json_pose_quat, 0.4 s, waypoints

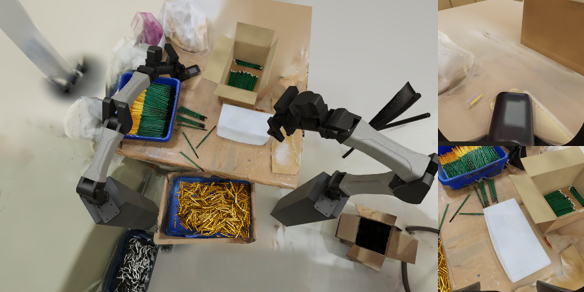R 211 -215 228, 47 57 -68, 78 -63 1, 74. L 618 150 11, 42 -80 -43, -88 -47 2, 59. Camera -164 3 1000, 36 -1 -93, -2 -100 1
{"right": {"position": [0.211, -0.215, 0.228], "rotation": [0.169, -0.825, -0.398, -0.364], "gripper": 0.074}, "left": {"position": [0.618, 0.150, 0.011], "rotation": [0.281, 0.727, -0.432, 0.454], "gripper": 0.059}}

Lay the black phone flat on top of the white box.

{"right": {"position": [0.211, -0.215, 0.227], "rotation": [0.168, -0.826, -0.398, -0.363]}, "left": {"position": [0.616, 0.152, 0.067], "rotation": [0.268, 0.713, -0.432, 0.484], "gripper": 0.018}}
